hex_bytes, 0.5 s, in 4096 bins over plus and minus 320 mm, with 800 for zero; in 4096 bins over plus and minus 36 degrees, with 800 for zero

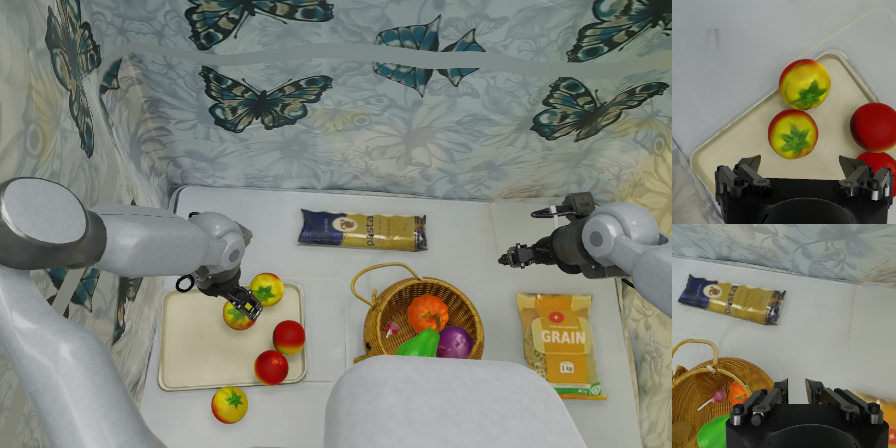R 338 1069 450, -28 93 26, 95 21 24, 22. L -182 1172 389, 0 100 0, 84 0 -54, 89. Camera 1287, 1 90 44, 100 -2 0

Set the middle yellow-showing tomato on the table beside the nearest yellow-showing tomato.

800800800800800800C198287F281C7FF802801000
